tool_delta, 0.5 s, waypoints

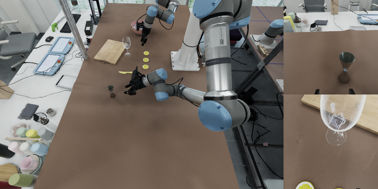R 5 873 1192, -27 96 -3, -11 0 99, 60. L -113 856 624, -79 61 5, 8 2 100, 51. Camera 1015, 0 83 56, 100 0 0

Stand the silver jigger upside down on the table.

R458646440503499490501 L486547583501511497501
